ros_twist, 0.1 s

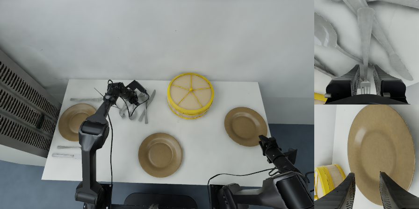R 247 -488 102, 81 10 -57, -54 -23 -81, 28. L 511 157 24, 24 -25 -94, 72 69 0, 25. Camera 12 -1 990, 43 2 -90, 1 -100 -2

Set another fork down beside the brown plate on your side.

right_twist: {linear: {x: 0.000, y: 0.000, z: 0.000}, angular: {x: 0.00, y: 0.00, z: 0.00}}
right_gripper: {position: 0.028}
left_twist: {linear: {x: 0.000, y: 0.000, z: 0.000}, angular: {x: 0.00, y: 0.00, z: 0.00}}
left_gripper: {position: 0.000}
